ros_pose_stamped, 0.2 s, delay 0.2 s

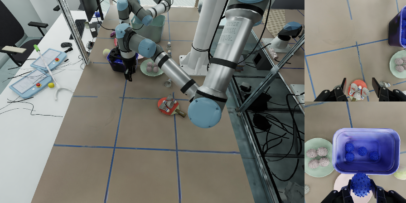R 594 -22 202, 0 0 -100, 98 -20 0, 53. L 501 444 297, -2 -7 -100, -22 -97 7, 69. Camera 369 1119 988, 0 -58 -82, -100 -2 1
right_pose: {position: {x: 0.5939, y: -0.0225, z: 0.2022}, orientation: {x: 0.773, y: 0.634, z: -0.002, w: 0.002}}
right_gripper: {position: 0.0528}
left_pose: {position: {x: 0.5010, y: 0.4443, z: 0.2967}, orientation: {x: 0.993, y: -0.109, z: -0.005, w: 0.036}}
left_gripper: {position: 0.0695}

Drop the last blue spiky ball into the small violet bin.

right_pose: {position: {x: 0.6006, y: -0.0177, z: 0.2106}, orientation: {x: 0.773, y: 0.634, z: -0.001, w: 0.001}}
right_gripper: {position: 0.0121}
left_pose: {position: {x: 0.5012, y: 0.4442, z: 0.2969}, orientation: {x: 0.993, y: -0.109, z: -0.004, w: 0.036}}
left_gripper: {position: 0.0701}
